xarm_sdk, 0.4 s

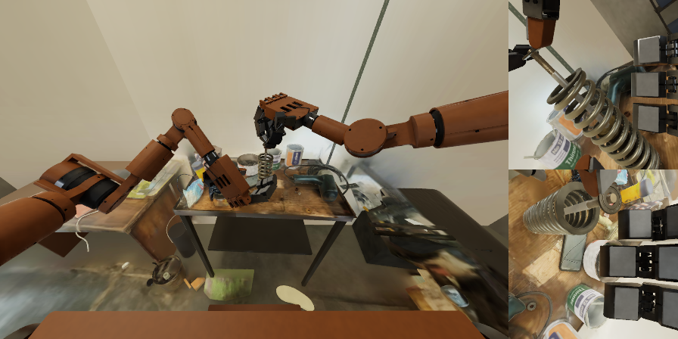R 586 -50 306, 2 8 -100, -99 17 0, 21, tips -135 -56 128, -132 -92 121, -95 -107 119, -75 -133 107. L 535 16 195, 89 -46 0, -46 -89 0, 60, tips -135 57 130, -153 124 129, -129 152 128, -102 175 116. Base. Head 0 36. Camera 82 1 547, 81 0 -59, 0 -100 0
right.set_servo_cartesian([586.3, -49.9, 306.0, -179.7, 4.5, -99.8])
right.set_gripper_position(154)
right.move_thumb(-134.8, -55.9, 127.9)
right.move_index(-131.9, -91.6, 120.8)
right.move_middle(-94.8, -107.0, 119.0)
right.move_ring(-74.6, -133.2, 106.9)
left.set_servo_cartesian([534.6, 16.4, 194.9, 74.8, -89.8, 77.5])
left.set_gripper_position(419)
left.move_thumb(-134.7, 57.5, 130.2)
left.move_index(-152.9, 124.2, 128.6)
left.move_middle(-129.2, 152.3, 127.5)
left.move_ring(-102.5, 175.5, 116.5)
base.move(0.0, 0.0, 0.0)
head.move(0.0, 36.1)

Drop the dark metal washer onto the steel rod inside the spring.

right.set_servo_cartesian([586.7, -50.0, 301.0, -179.7, 4.6, -99.8])
right.set_gripper_position(144)
right.move_thumb(-134.9, -55.8, 127.9)
right.move_index(-132.2, -92.0, 121.2)
right.move_ring(-74.1, -132.7, 106.7)
left.set_servo_cartesian([534.5, 16.3, 195.1, 75.7, -89.7, 76.6])
left.set_gripper_position(415)
left.move_thumb(-134.7, 57.8, 129.9)
left.move_index(-152.7, 124.1, 128.6)
left.move_middle(-129.0, 152.2, 127.5)
left.move_ring(-102.3, 175.3, 116.5)
base.move(-0.2, -0.2, 0.0)
head.move(0.0, 36.0)
